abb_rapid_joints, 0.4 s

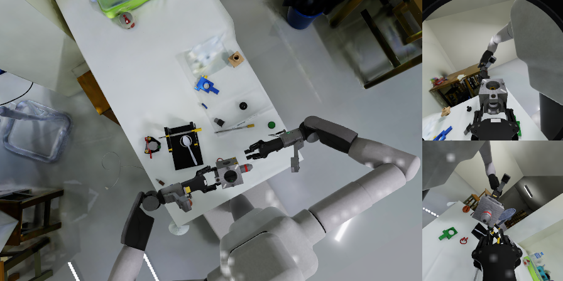R joints 69 93 -111 -112 3 -59 -3, 277 -156 241, 23 97 -7, 67 -11 73, 28. L joints -77 62 105 -109 -51 -29 -46, 276 4 248, -23 -95 -22, -91 29 -30, 56. Camera 352 -34 1318, 5 -2 -100, -55 -84 -1
T_ROB_R: MoveAbsJ [68.9,93.3,-110.7,-111.5,2.5,-59.4,-3.0], vmax, fine, tool0;
T_ROB_R: g_MoveTo 28.3;
T_ROB_L: MoveAbsJ [-77.1,62.3,105.2,-109.0,-51.0,-28.8,-45.9], vmax, fine, tool0;
T_ROB_L: g_MoveTo 55.9;

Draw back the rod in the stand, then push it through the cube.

T_ROB_R: MoveAbsJ [67.4,82.2,-112.5,-102.9,16.9,-58.1,3.3], vmax, fine, tool0;
T_ROB_R: g_MoveTo 27.1;
T_ROB_L: MoveAbsJ [-82.3,59.6,103.1,-105.1,-48.5,-28.1,-52.7], vmax, fine, tool0;
T_ROB_L: g_MoveTo 14.9;
